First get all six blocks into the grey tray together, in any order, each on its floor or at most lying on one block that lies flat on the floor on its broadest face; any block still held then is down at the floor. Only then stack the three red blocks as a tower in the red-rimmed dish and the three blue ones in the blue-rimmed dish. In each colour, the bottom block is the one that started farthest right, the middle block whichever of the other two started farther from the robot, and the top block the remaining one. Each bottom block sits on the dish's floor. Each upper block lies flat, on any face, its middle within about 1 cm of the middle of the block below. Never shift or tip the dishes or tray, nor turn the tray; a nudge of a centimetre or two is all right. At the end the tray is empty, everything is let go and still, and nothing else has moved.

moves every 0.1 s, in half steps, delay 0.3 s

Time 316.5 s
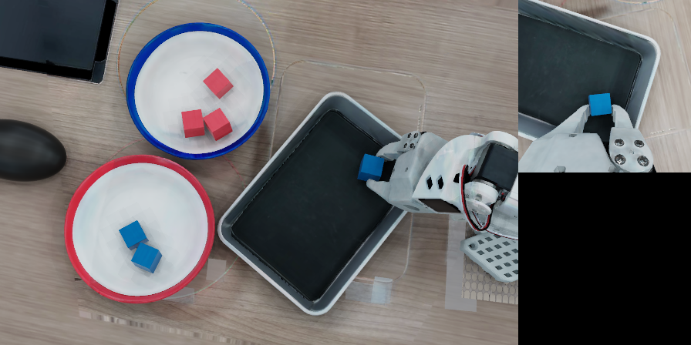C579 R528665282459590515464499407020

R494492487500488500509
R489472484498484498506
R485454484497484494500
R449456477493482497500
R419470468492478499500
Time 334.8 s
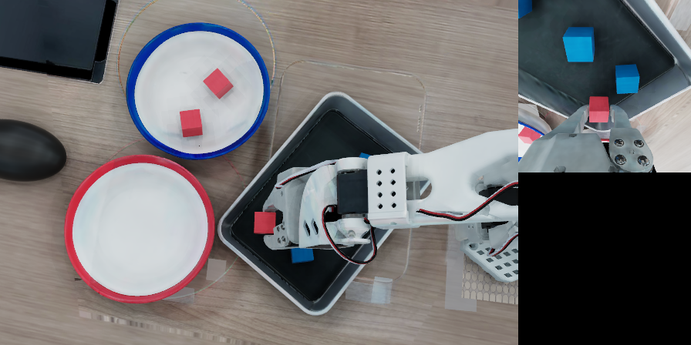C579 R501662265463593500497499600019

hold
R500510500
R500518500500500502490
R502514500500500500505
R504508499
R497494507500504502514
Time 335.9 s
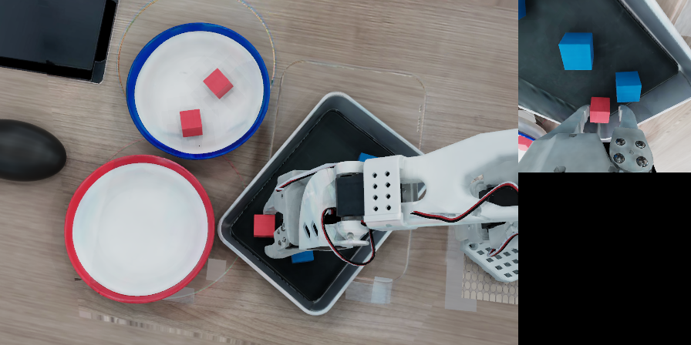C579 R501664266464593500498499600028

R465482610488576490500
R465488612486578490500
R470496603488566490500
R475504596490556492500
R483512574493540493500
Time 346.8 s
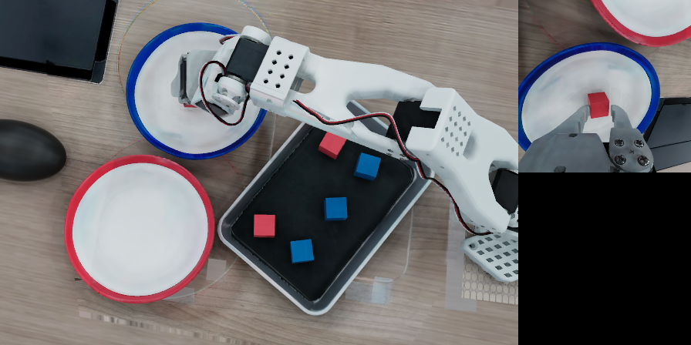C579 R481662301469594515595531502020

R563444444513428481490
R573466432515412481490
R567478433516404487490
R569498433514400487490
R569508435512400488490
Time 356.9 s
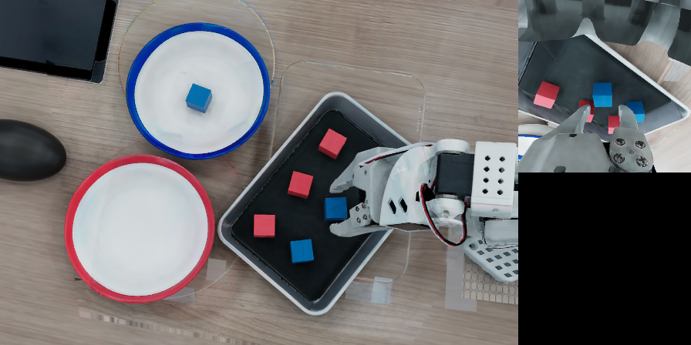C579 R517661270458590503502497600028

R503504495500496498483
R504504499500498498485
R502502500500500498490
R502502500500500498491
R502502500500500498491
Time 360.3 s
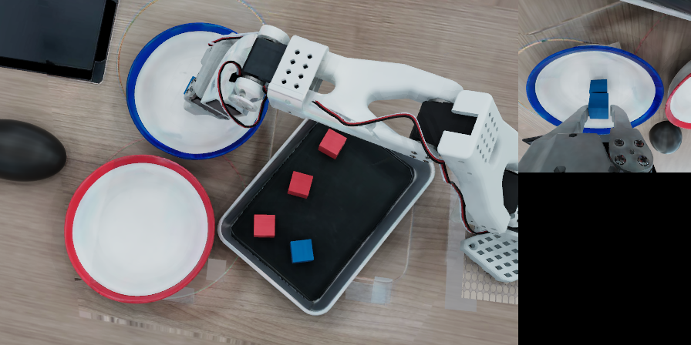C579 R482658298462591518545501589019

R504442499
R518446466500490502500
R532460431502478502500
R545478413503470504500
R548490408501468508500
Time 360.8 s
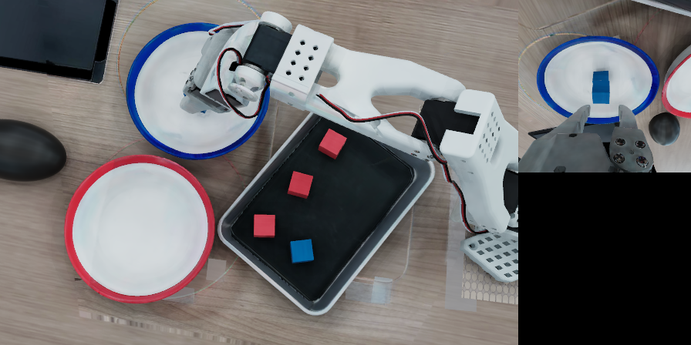C579 R484652298463591518546501589028

R556502407501466506500
R556508405501462508500
R556514407501456506500
R555518409499454506500
R545520425499460506500
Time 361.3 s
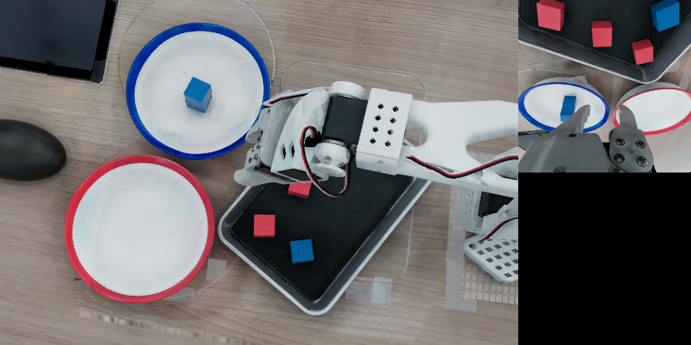C579 R497650278459591508526503597028

R538520438499464506500
R522524466500478502500
R509526484500490498500
R503518495
R503508495
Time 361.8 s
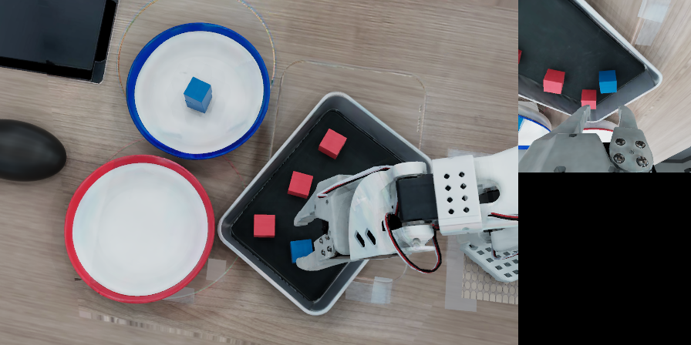C579 R508656261456590495495503600028

R503504495
R503502495
R503502495
R503502495
hold
hold
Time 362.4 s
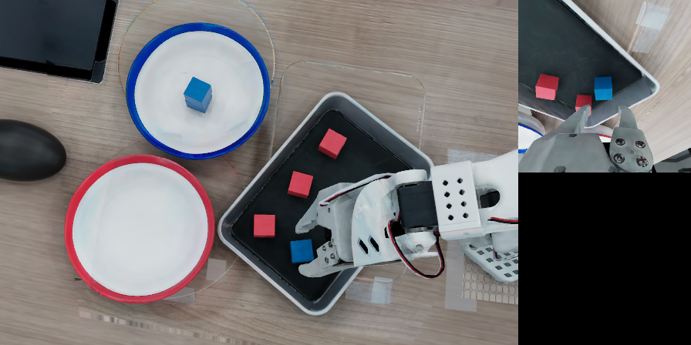C579 R508658260455589494493503600028

hold
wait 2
R500512500500502500500
R500526500
R502532502
R502530502
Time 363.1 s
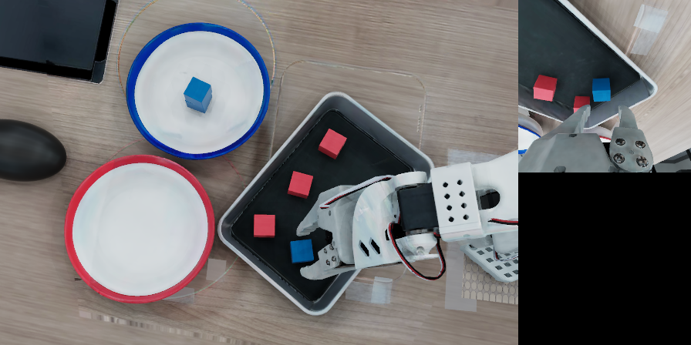C579 R508658259455589494492503600028

R502518498500500498495
R503508495500498498495
R501502496500498500483
R500502498500500500485
R500500500500500500490
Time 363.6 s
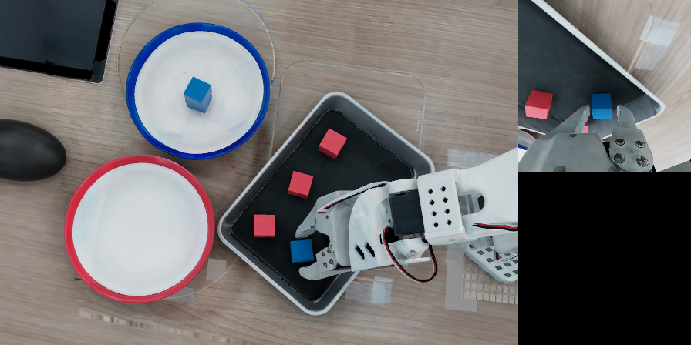C579 R509664259456590494492503600025

R500500500500502500491
R500502500500502500491
hold
R490470510498508502490
R482438522499514504490
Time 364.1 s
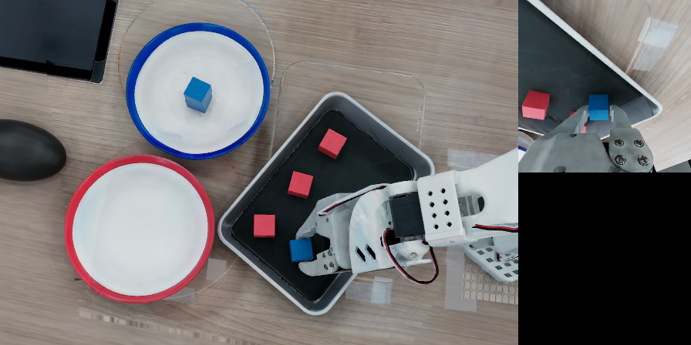C579 R509664259456589493491503600019

R459436556499532504490
R441444588501550506490
R438466607500554498490
R435474613500552498490
R435484615499546496490
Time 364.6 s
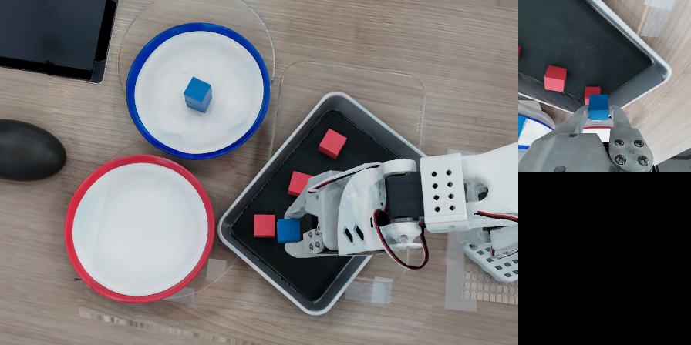C579 R504655265454589499504503600019

R437488613499540496490
R448496593500528498490
R453500578502520500490
R478520545499512496490
R499538518499506494490
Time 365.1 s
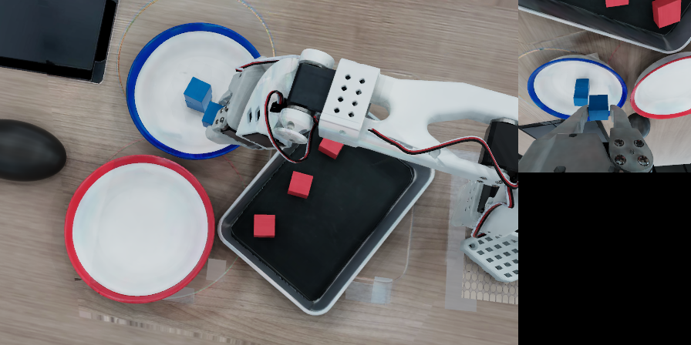C579 R487648291457589516540503592019

R505524507
R503506508
R501498506
R499496508
R501498508
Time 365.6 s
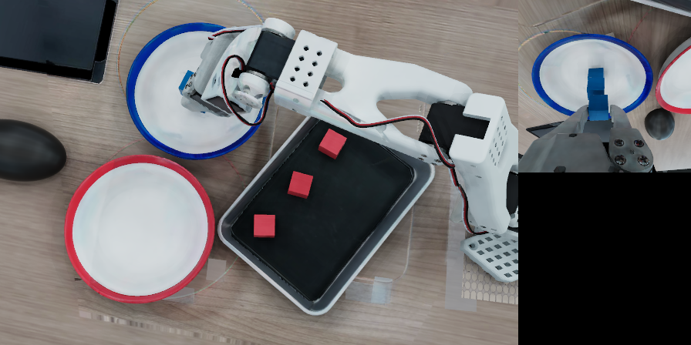C579 R482652297460590518545502589019

R501498508
R499496506
R501498504
hold
hold
hold
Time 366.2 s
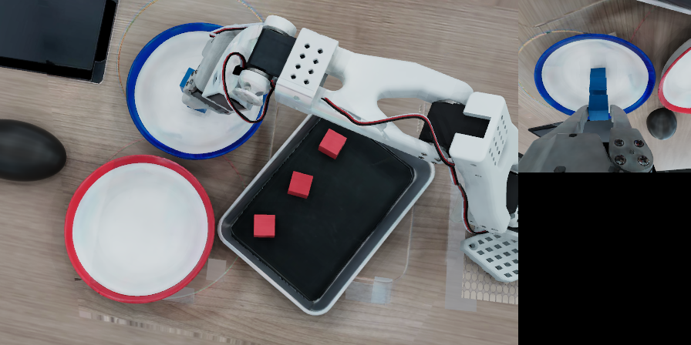C579 R483652298460590518546502589019

R498500500498504502490
R498500502499508504490
R500502502498504502505
R502504500
R500496502500502502514
R501490506500502502509
R514478501498504498506
R527468493
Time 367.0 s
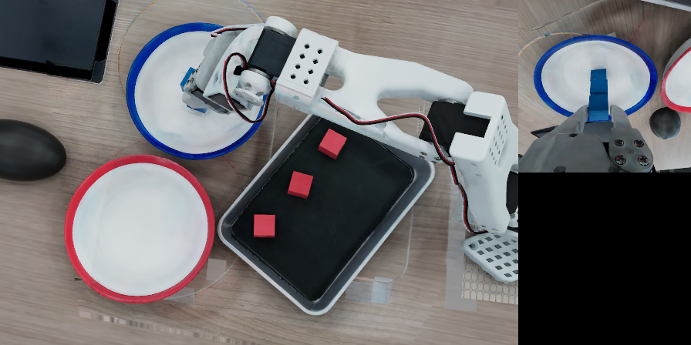C579 R483653298460590519549503587020

R542474484501500504500
R557492479503498506500
R569500475506498509500
R577504474506500511500
R584512471504502511500
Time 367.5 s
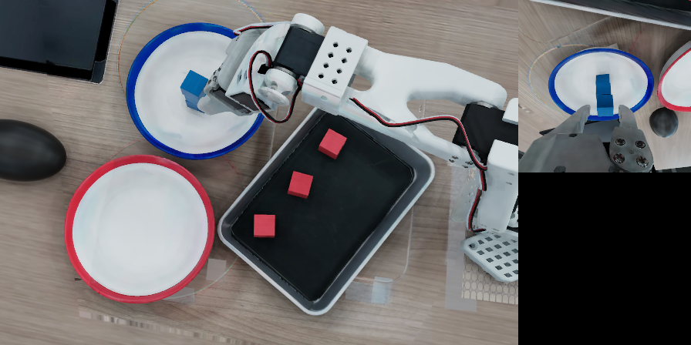C579 R489650297461590519550504586028

R588516470506502511500
R580518471504504509500
R569520475501508508500
R536522487501504504500
R508522499
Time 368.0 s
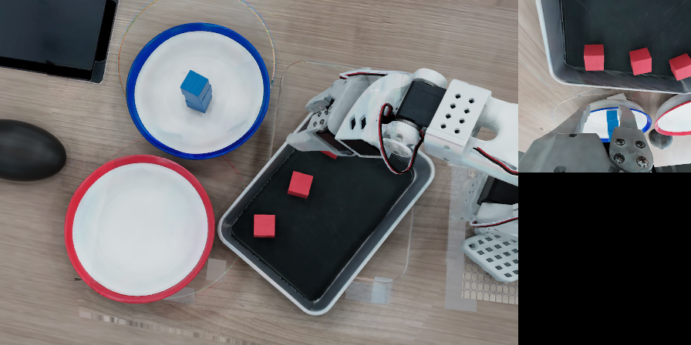C579 R510654289456587521551505586028

R500514502
R502506500
R502504500
R502504500
R502504498
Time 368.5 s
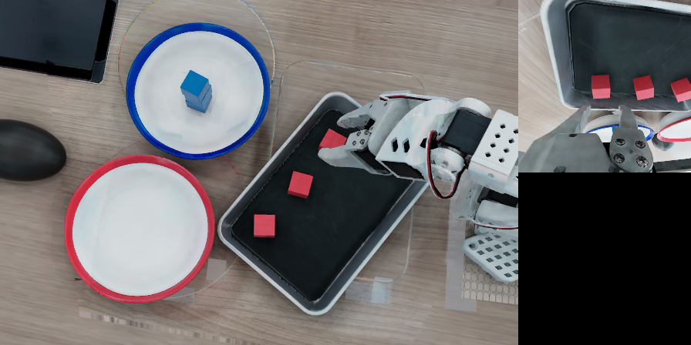C579 R516657287453585524553505585028

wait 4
R499514496
R499526492
R501532492
R501530494
R501520492498496498495
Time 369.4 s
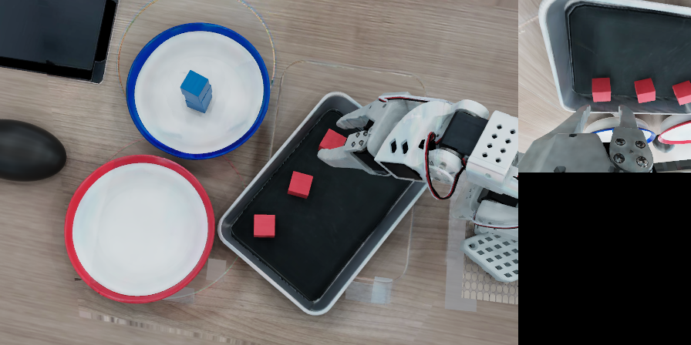C579 R516659287453585524553505584028

R498508490498494498495
R497502492500496500482
R497500496500498500485
R499500496500498500490
R499500496498500500491
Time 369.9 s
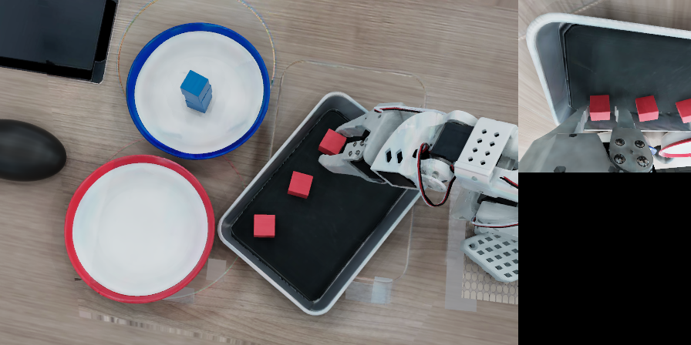C579 R516664286453585524552505585022

R500500498498500500491
R491470497500496502490
R483442497501494506490
R449440479501478506490
R420450464501464504490
R407474448500460498490
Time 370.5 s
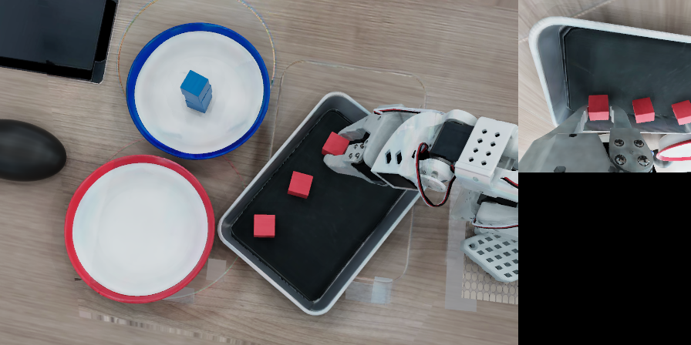C579 R516662285455587521550505586019

R399484445500462500490
R398496441500468498490
R400506443499472496490
R405518444499478496490
R407526446499480496490
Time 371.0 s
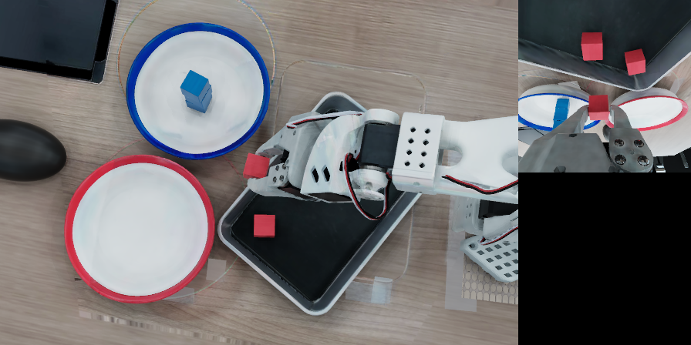C579 R494652276447584509524505597019

R430540462501486496490
R449550477501492496490
R476548490
R498540498
R502520500
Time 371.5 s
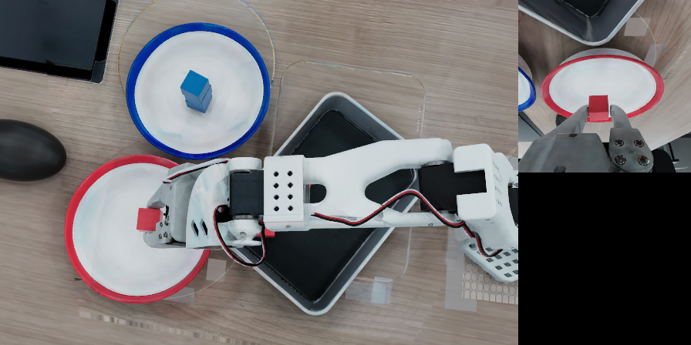C579 R471656265445583501508504600019

R502506500
hold
hold
hold
hold
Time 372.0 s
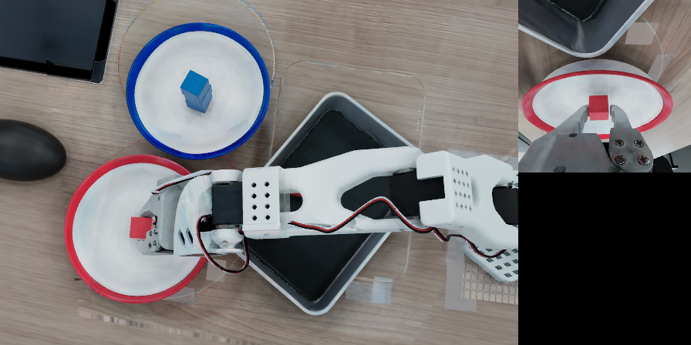C579 R470662264446584500507504600019

R498500500503496506490
R498504500506492511490
R500504500503494508505
hold
R502496510502502498514
R506496521501506496509
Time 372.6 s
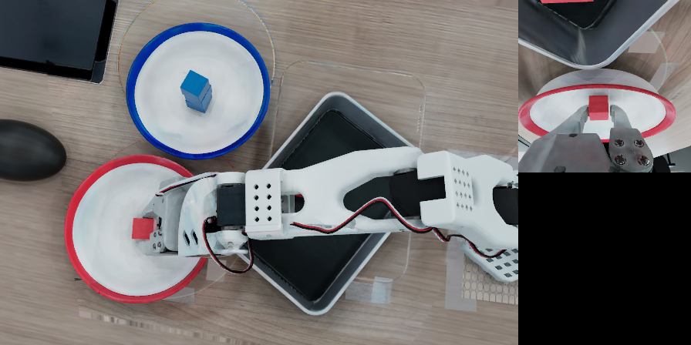C579 R470664264444583500505503600019

R512474520502506498505
R517450517
R545448522500506502500
R570460530499512504500
R590470535499514506500
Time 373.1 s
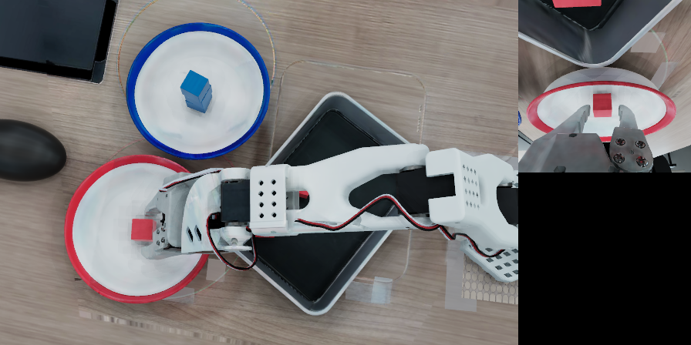C579 R471661265445583501506503600028

R596472538499516506500
R600482537498520502500
R600488535498524500500
R584498527498522500500
R567506522499518504500
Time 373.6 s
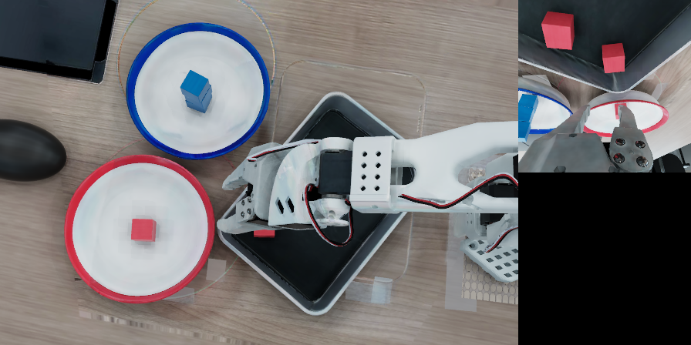C579 R492655271447584505515504599027

R535516514500512502500
R508520509
R501514506
R505508503
R501502504
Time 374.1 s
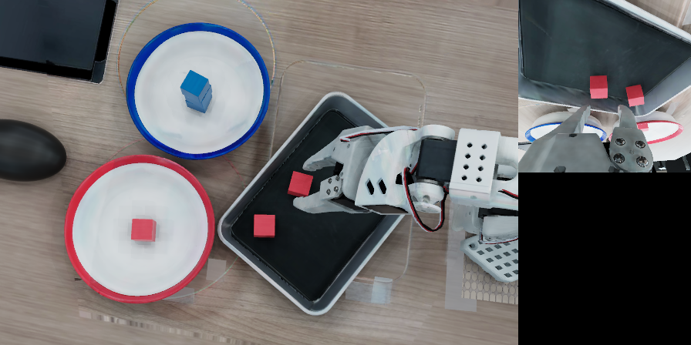C579 R508657276447584510528506596027

R501502504
R503500504
R503500506
hold
hold
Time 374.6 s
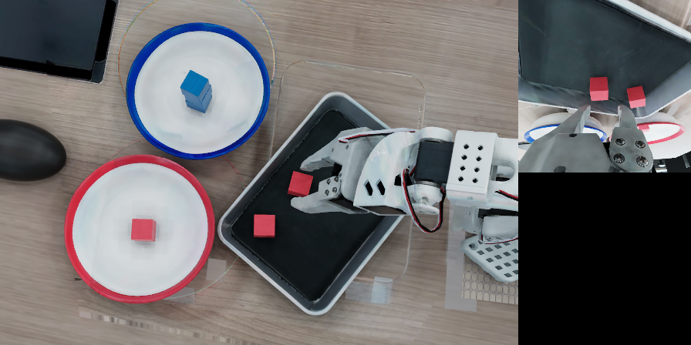C579 R508658276446584511528506596027

hold
hold
R500514500
R500526500502498500500
R500530500
R502530500
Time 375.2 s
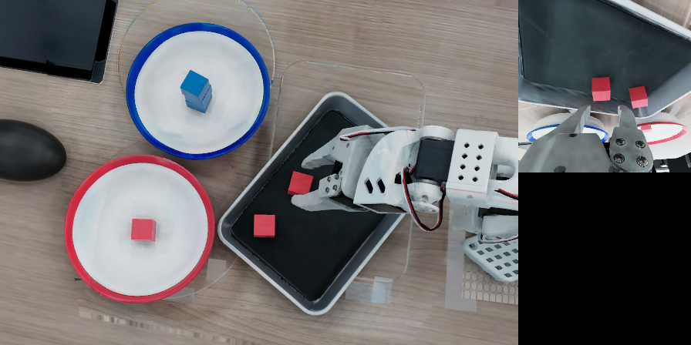C579 R508658276446584511529506596027

R501520492500496498495
R499510484500490498495
R498502488500492500483
R499500492500496500485
R499502496500496498490
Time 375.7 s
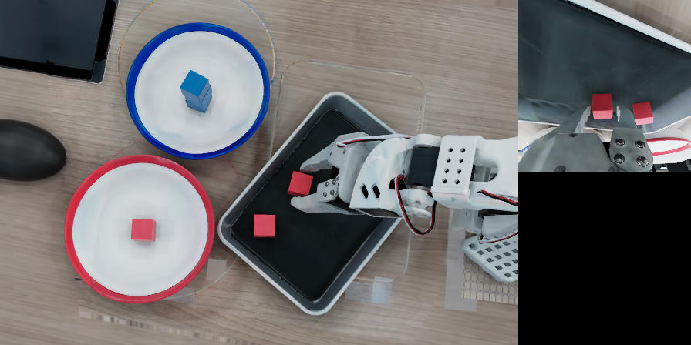C579 R508664276446584512528505596025

R499500496500496500491
R499500494500496500491
R491470494498496502490
R481440493499496506490
R445436486499488506490
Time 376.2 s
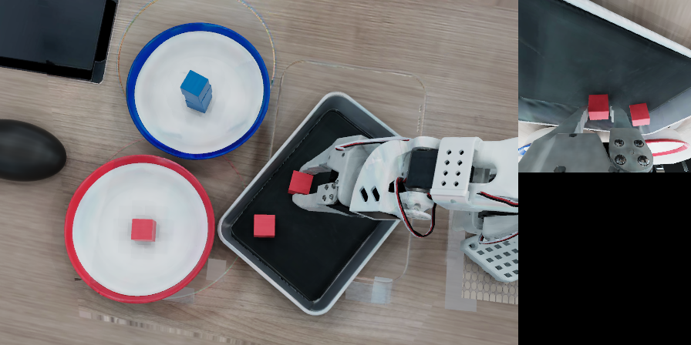C579 R508664275446584511526504596019

R414446473500482502490
R402474463499480494490
R395488460501482496490
R401500461501484494490
R408506464501486496490
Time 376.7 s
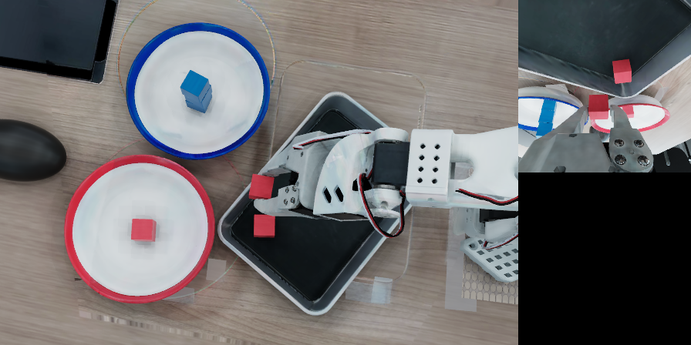C579 R496652272444583506516504599019

R424520475501490496490
R438528483501494496490
R470536491501498494490
R493540497
R502522498
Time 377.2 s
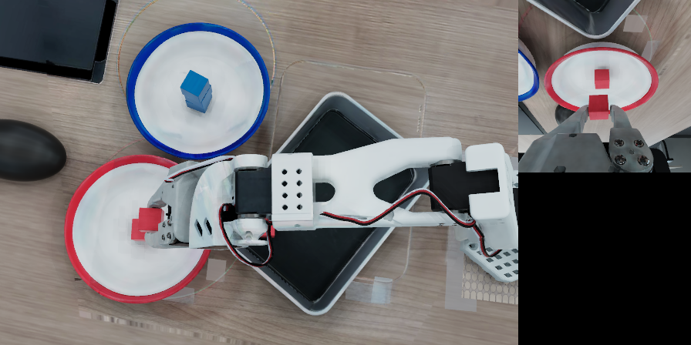C579 R472652265444583500505503600019

R502508498
hold
hold
hold
R500506498
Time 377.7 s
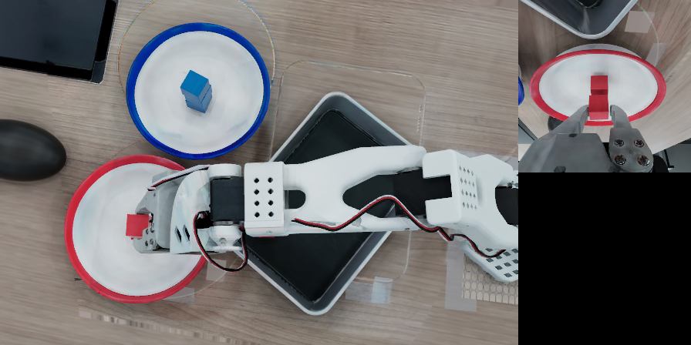C579 R470657264447585500504502600019

R500516500500500498490
R502514500500500498505
R500506500
R498490511498504502514
R493476519499508504509
R509462517498506502506
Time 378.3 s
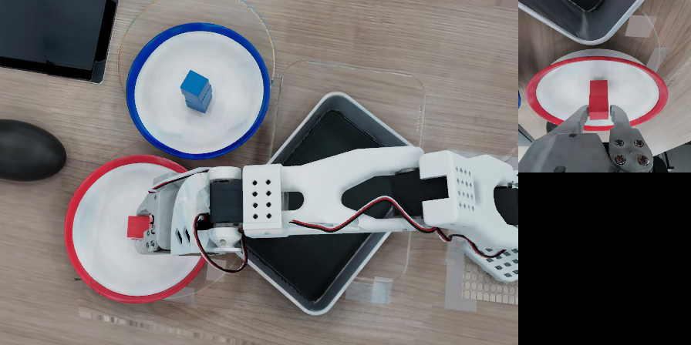C579 R470659264447584500504502600019

R528456511499504496500
R550462509501502504500
R567476510502500510500
R585488509500500512500
R594494505500500512500
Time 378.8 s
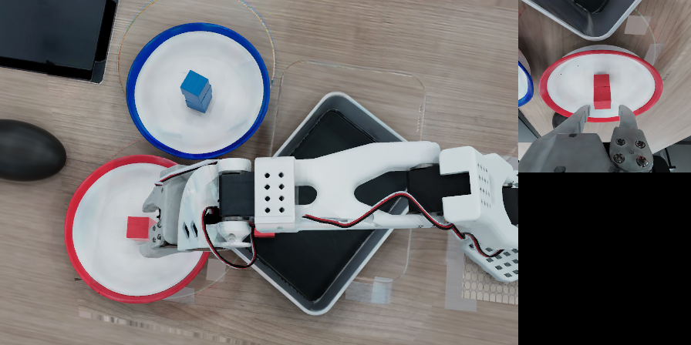C579 R474654265448585501505503600028

R590504504500500510500
R578506504500502510500
R541516503499502504500
R511520504500500502500
R501514506
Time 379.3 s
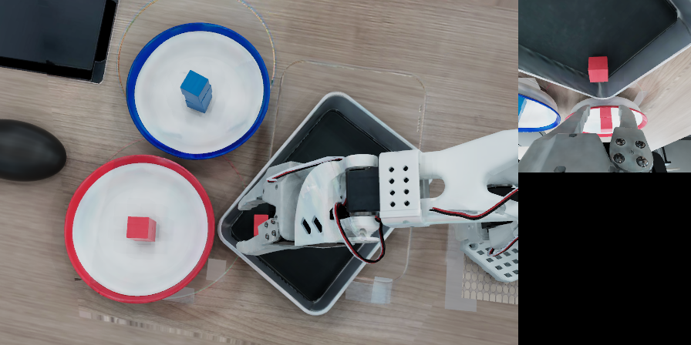C579 R496656265445583500505503600028

R501508506
R499502504
hold
hold
R499500504
